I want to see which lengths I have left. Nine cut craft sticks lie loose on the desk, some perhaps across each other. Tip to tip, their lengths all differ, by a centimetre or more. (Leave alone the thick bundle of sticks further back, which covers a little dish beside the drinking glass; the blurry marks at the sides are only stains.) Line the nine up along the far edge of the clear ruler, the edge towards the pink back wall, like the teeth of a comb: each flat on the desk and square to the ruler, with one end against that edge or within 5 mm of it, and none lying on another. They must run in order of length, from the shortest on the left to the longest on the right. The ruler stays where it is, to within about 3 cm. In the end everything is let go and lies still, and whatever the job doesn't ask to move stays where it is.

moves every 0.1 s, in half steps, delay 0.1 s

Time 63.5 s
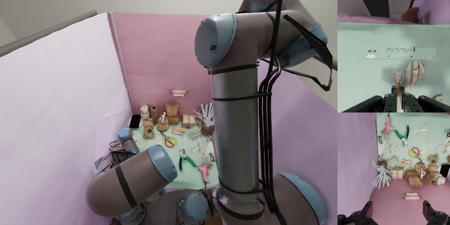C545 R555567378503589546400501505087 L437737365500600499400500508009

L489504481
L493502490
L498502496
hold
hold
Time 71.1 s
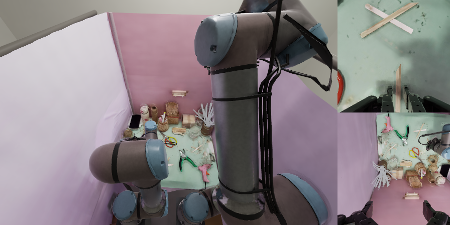C545 R555567378503589546400501505087 L475740384500600500417500444022

L500510496500502500494
L500510496500502500494
L500510496
L500510498
L500510498
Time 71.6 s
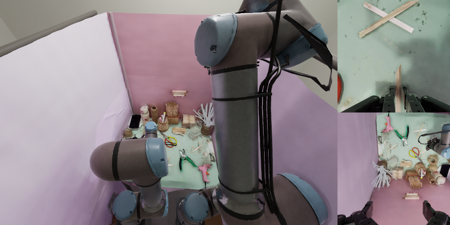C545 R555567378503589546400501505087 L475742384500600500417500444016

L500510498
L500510498
L500510498
L500508498
L500508498
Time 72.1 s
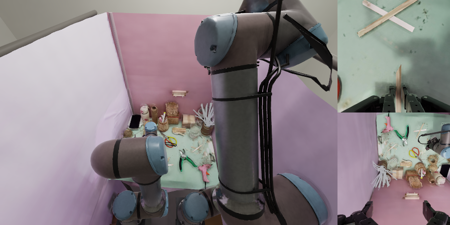C545 R555567378503589546400501505087 L475743384500600500417500444016

L500508496
L500506496
L500504496
L500504498
hold
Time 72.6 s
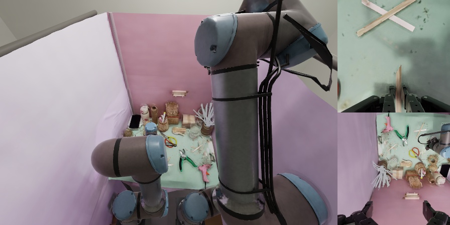C545 R555567378503589546400501505087 L475744384500600500417500445016

hold
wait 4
L500498500500500500483
L500498500500500500483
L500498500500500500483
hold
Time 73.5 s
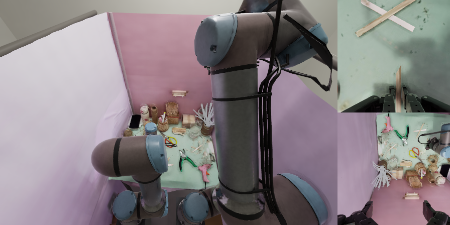C545 R555567378503589546400501505087 L475744384500600500417500445013

L500500500500500500491
L500498500500500500492
L500500500500500500492
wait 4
L500488500
L500476500
L496466498
L490460495
L488464495
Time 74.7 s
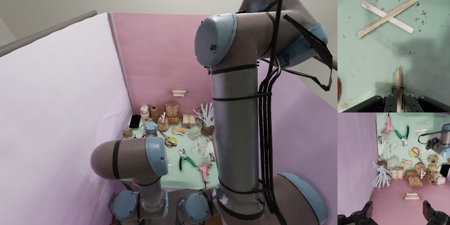C545 R555567378503589546400501505087 L475742384500600500417500445008

L490474495
L494484496
L496492498
L498496500
hold
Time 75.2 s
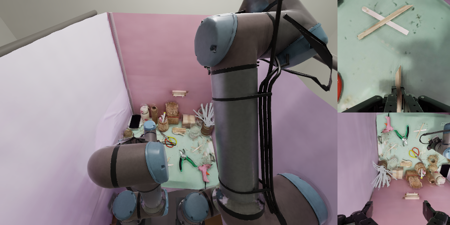C545 R555567378503589546400501505087 L474739383500600500417500445008

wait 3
L498500498
L490500495500504500492
L477498491500510500492
L463498484500518500492
L449498479500528500492
L436496472500534500492
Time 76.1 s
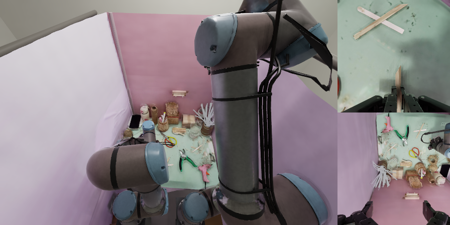C545 R555567378503589546400501505087 L471738383500600500415500448008

L428498464500542500492
L419498459500546500492
L417498453500550500492
L415500449500552500492
L417500447498552500492
